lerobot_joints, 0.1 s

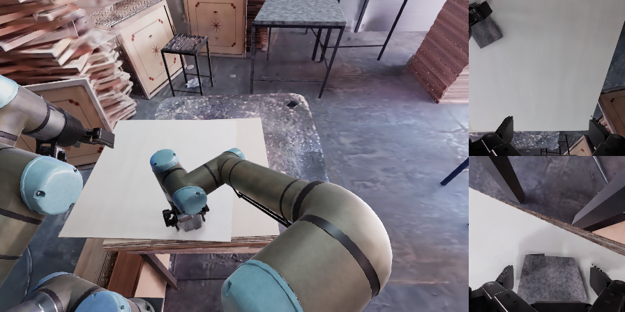R joints 128 -76 108 -113 -90 15, 298 126 91, -14 -9 -99, -40 92 -3, 88. L joints 73 -126 111 -103 -81 -15, 377 347 419, 47 2 -88, -1 100 2, 88. Camera -60 -54 895, 64 3 -77, 3 -100 -2
{"right_j1.pos": 128.1, "right_j2.pos": -75.9, "right_j3.pos": 108.2, "right_j4.pos": -112.7, "right_j5.pos": -89.7, "right_j6.pos": 15.3, "right_grip.pos": 100, "left_j1.pos": 72.5, "left_j2.pos": -125.7, "left_j3.pos": 111.2, "left_j4.pos": -102.7, "left_j5.pos": -81.3, "left_j6.pos": -14.9, "left_grip.pos": 100}

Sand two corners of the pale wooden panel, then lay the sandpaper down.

{"right_j1.pos": 128.1, "right_j2.pos": -75.7, "right_j3.pos": 108.4, "right_j4.pos": -113.0, "right_j5.pos": -89.6, "right_j6.pos": 15.3, "right_grip.pos": 100, "left_j1.pos": 72.5, "left_j2.pos": -125.7, "left_j3.pos": 111.2, "left_j4.pos": -102.7, "left_j5.pos": -81.3, "left_j6.pos": -14.9, "left_grip.pos": 100}
